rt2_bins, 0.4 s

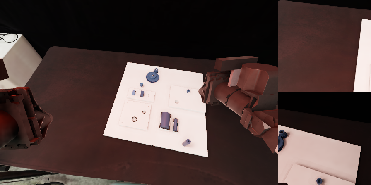R 488 -199 114, 83 11 -54, 13 -99 0, 27. L 330 250 236, 77 5 -63, 6 -100 0, 23. Camera 225 38 528, 53 0 -85, 1 -100 1

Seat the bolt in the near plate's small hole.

0 127 128 110 129 133 125 164 131 130 112 129 138 127 174
